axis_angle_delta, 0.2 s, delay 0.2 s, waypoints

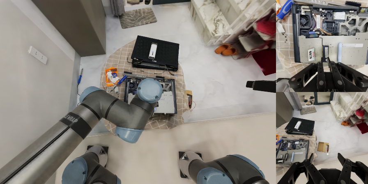R 374 -370 325, 48 -1 -88, 0 -100 1, 88. L 327 2 53, 0 0 -100, 7 -100 0, 20. Camera 228 23 628, 32 4 -95, 5 -100 -3

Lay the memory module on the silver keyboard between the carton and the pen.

left position: -0.2 -0.1 -1.2; rotation: 0.27 0.96 -0.04 0.2; gripper: 3.5
